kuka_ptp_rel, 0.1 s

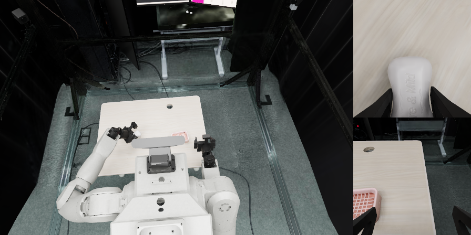R joints 31 -4 -4 125 -5 -26 1, 444 -249 131, 93 1 -37, 0 -100 -1, 89. L joints 8 45 -25 -99 7 41 47, 536 219 56, 29 -48 -83, -84 -54 1, 45. Camera -147 -49 1407, 51 -3 -86, -8 -100 -1

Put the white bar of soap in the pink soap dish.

L: PTP_REL {A1 1.14, A2 -0.44, A3 -1.20, A4 -0.70, A5 -0.47, A6 0.81, A7 0.09}
L: GRIP(0.0)
